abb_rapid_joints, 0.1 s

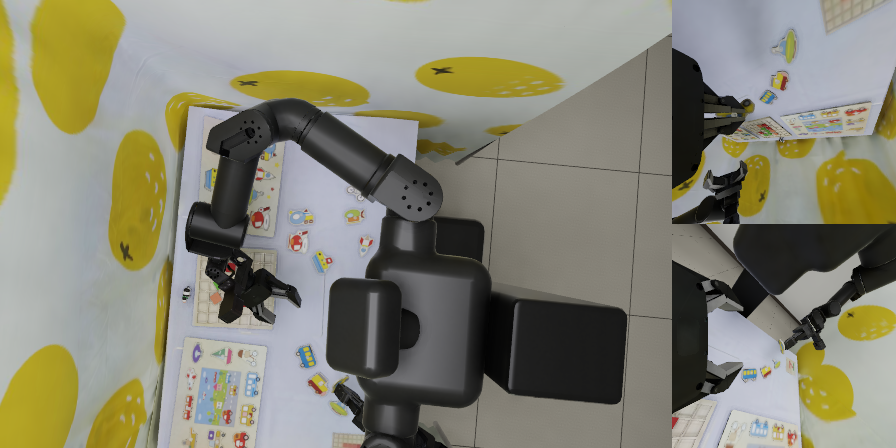R joints -94 -30 121 -104 -73 8 58, 229 37 216, -73 53 -44, 69 56 -46, 80. L joints 101 24 17 -145 102 8 -13, 77 227 144, 73 -38 -57, 54 -18 82, 7. Camera 129 -119 1473, 0 -5 -100, -100 -10 0
T_ROB_R: MoveAbsJ [-94.1,-30.1,121.3,-104.2,-72.7,7.6,57.7], vmax, fine, tool0;
T_ROB_R: g_MoveTo 79.7;
T_ROB_L: MoveAbsJ [100.6,24.2,17.5,-144.6,101.8,8.3,-13.2], vmax, fine, tool0;
T_ROB_L: g_MoveTo 6.8;

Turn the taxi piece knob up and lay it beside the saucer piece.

T_ROB_R: MoveAbsJ [-95.8,-31.2,122.1,-105.3,-71.4,8.7,57.2], vmax, fine, tool0;
T_ROB_R: g_MoveTo 80.7;
T_ROB_L: MoveAbsJ [101.2,23.9,18.5,-144.5,101.1,7.2,-9.0], vmax, fine, tool0;
T_ROB_L: g_MoveTo 0.0;
